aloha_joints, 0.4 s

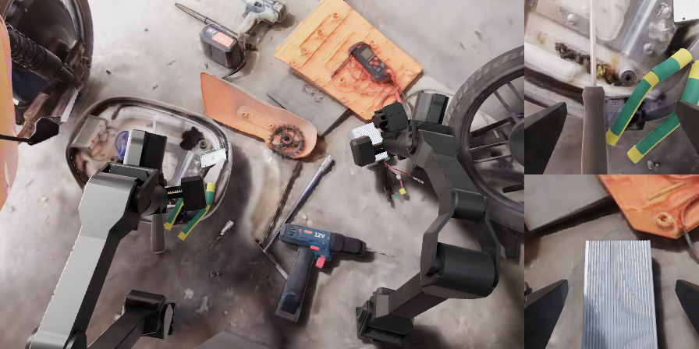R joints -12 104 63 -22 -18 -29, 420 -263 58, 50 21 -84, 37 -93 -1, 86. L joints -9 67 59 -68 -4 -18, 227 207 155, 26 4 -97, 17 -99 1, 86. Camera 32 1 853, 34 1 -94, 2 -100 -1
[-0.154, 1.176, 1.037, -1.184, -0.076, -0.313, 1.00, -0.203, 1.806, 1.107, -0.376, -0.316, -0.503, 1.00]

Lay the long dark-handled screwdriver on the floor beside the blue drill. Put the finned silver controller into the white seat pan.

[-0.111, 1.157, 1.011, -1.177, -0.070, -0.269, 0.47, -0.201, 1.822, 1.090, -0.342, -0.317, -0.507, 1.00]
